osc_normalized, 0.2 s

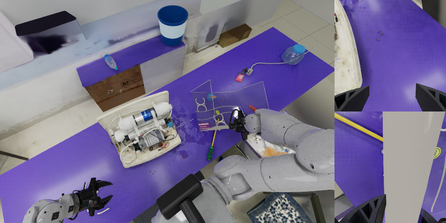R 159 -483 182, 28 -17 -95, 85 -42 33, 7. L 248 240 173, -6 -61 -79, -80 50 -33, 58. Camera 82 29 1018, 39 -25 -89, -55 -84 0

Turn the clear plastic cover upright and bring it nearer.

[0.010, 0.018, -0.057, 0.000, 0.000, 0.000, 1.00, 0.000, 0.000, 0.000, 0.000, 0.000, 0.000, -0.30]
